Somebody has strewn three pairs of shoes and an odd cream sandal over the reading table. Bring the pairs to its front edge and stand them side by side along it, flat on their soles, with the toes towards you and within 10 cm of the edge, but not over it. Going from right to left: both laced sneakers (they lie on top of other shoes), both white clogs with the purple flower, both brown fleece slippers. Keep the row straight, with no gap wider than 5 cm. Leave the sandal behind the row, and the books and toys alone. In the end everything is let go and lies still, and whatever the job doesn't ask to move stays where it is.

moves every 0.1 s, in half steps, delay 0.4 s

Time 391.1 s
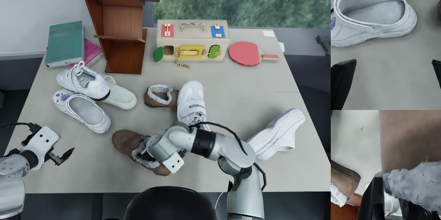C563 R491651296486592537429517431014e540603273 L421638294520572567576531444081e420617221

R504510502
R504510502
R504510500
R504506500
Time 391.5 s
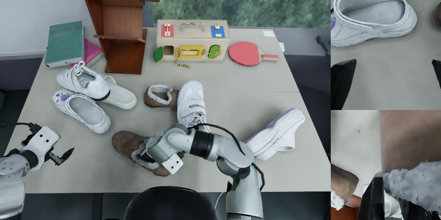C563 R491653296486592537430517431014e539605273 L421638294520572567576531444081e420617221

R502504502
hold
hold
hold
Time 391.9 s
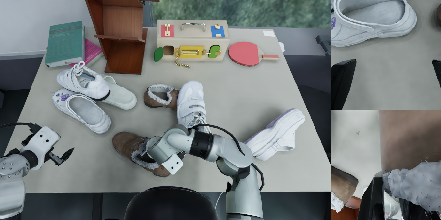C563 R491654295486592536430517431014e539605273 L421638294520572567576531444081e420617221

hold
R502506502506498508490
R504512506515500515490
R504512508521500521490
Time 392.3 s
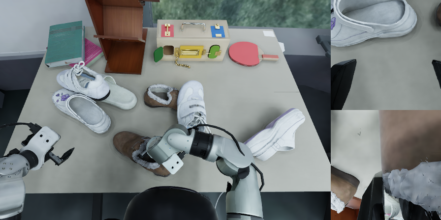C563 R491654296487592536429517431014e540606273 L421638294520572567576531444081e420617221

R501510512525500521490
R494506508519498515490
R490506507511498509490
R492502502504498504490 L528508504498514498464
R494502500 L559514509496528496464
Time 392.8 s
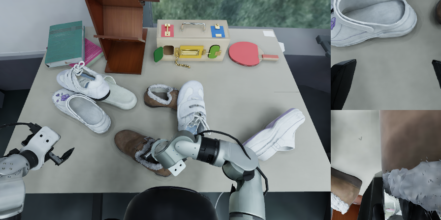C563 R493658296481588543427516434014e545611272 L421638294520572567576531444081e420617221

R496500498500498502524 L583518507494538494478
R496500498500498502524 L588520503494542494495
R498502498500498500518 L566516500494532494500
R500490494 L566514498494532494500
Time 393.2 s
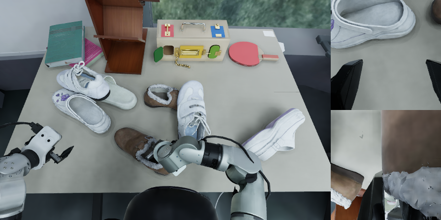C563 R493659298477584548426518435014e547614270 L423638295523572566574531441058e420617222

R501476490 L574514496494536494500
R501476490 L558512495494528496500
R501462490 L564510490494532496500
R503450486 L573508488492538496500
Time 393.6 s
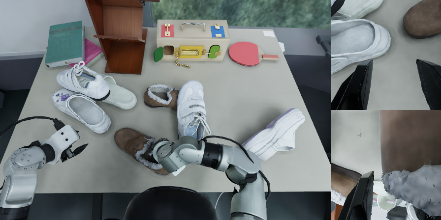C563 R492659298476584549426517435036e547614270 L436640296538572557560528425045e419617226

R501458488 L557506489494530496500
R501458484 L557510483492530496500
R503450486 L567506478492536496500
R524454503500504504500 L579500473490546497500
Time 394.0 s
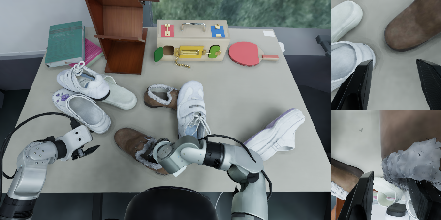C563 R493654296476584549426517435036e548612271 L447641296550573547545525414045e419616230

R547470517500510508500 L576502467488548499500
R564478528503516510500 L568504464488544501500
R566482528503514512500 L560506464488542501500
R547484523504510508500 L544506471488532501500
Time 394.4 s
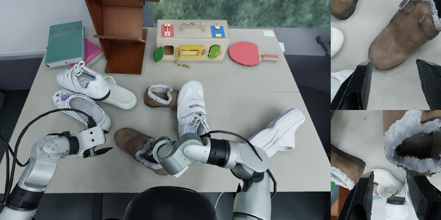C563 R494646295476584549426517435036e549607271 L458641294560573534526522406045e420615235

R550484525504512508500 L535506474490528501500
R556482525504514508500 L531506476490526503500
R572482532507520510500 L537502476492530502500
R570482530507518510500 L535504474492530502500
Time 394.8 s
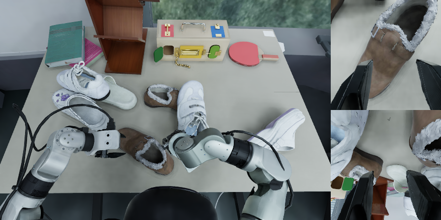C563 R505642300477582553419514443036e558605267 L470640290566574513500517401045e421615243

R572482530507520510500 L532510472490530505500e512490529
R572482530506520508500 L530510472490530505500e512488529
R576488530504520508500 L532522470486530505500
R578494531504522508500 L534532468484530505500
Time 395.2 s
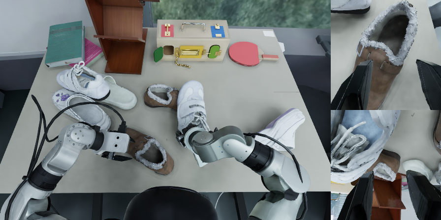C563 R516639305478579558413511452036e566604262 L476640286566575498483512402045e423616248

R580496531504522508500 L532536470488530507500
R580498529506524508500 L519524481494518504500
R582500529506524506500 L508512492498508502500e500484508
R576502528506522506500 Le496474504
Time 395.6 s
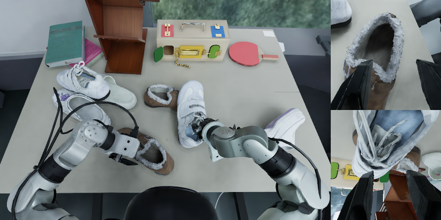C563 R529637309481576562408508463036e572603255 L482642282562576482465506406045e426615253

R553500521504516504500 L504498496
R547502515504514504500 L508500496
R543502511502512504500 L506496500
R547504509502512502500 L502496500
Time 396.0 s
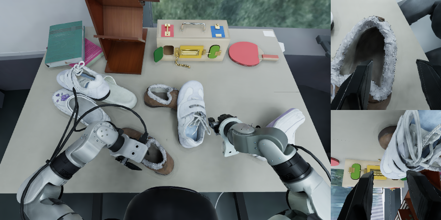C563 R542637314487574566403505476036e575603250 L484646279557578474457502410045e428616256

R539502510502510502500 L502498500
R532502506502510502500 Le498482502
R528500506502508502500 Le498480504
R526500504502508502500
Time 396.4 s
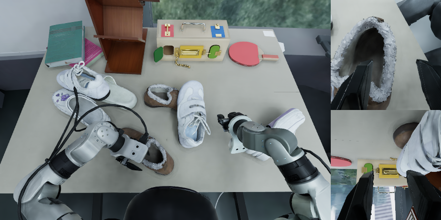C563 R549638317490572568402503483036e576603248 L485647279558577473456502410045e428614256

R526500504502508500500
R526502504502506500500
R524500505502506500500
R520500503
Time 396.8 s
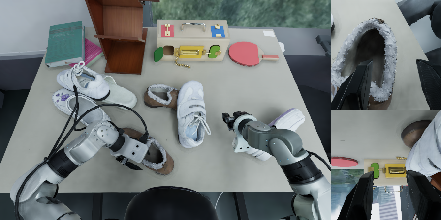C563 R553638318492572569401501487036e577603247 L485646279558577473455502411045e427612256

R514500499
R512500499
R510500499
R508498500
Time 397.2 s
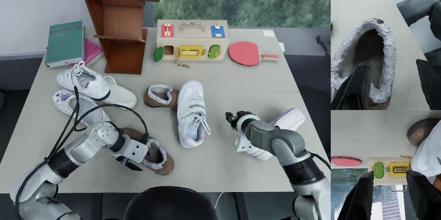C563 R556639319493571570401501489036e577603246 L485647278558577473456502410045e427612256

R508498500
R506500500
R504500500
hold
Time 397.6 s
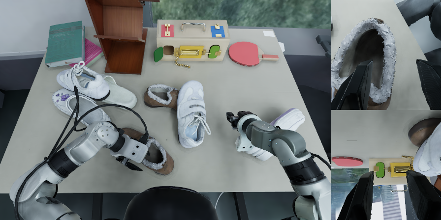C563 R557639319494571570401501490036e577603246 L485646278558577473456502410045e427612256

hold
hold
L512518499
L522536499500502500500
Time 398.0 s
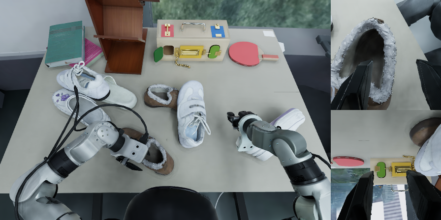C563 R557639319494571571400501491036e577603246 L485646279558577473456502410045e428612257

L522544497
L514544495
L510536495
L510530495
L508522496
L504518496
